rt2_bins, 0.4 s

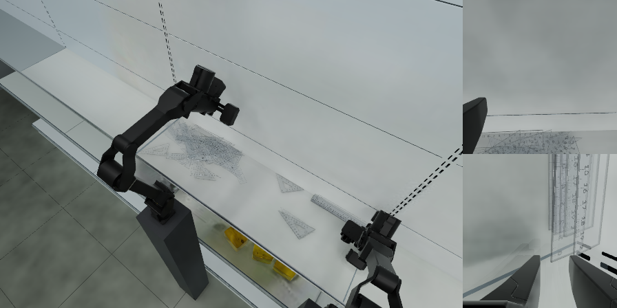R 348 -312 28, 60 -4 -80, 79 -3 61, 18. L 347 300 269, 76 -3 -65, -3 -100 1, 86. Camera -205 -148 949, 48 36 -80, 60 -80 0

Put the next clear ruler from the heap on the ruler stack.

0 139 130 128 128 115 129 202 128 128 128 128 128 128 0
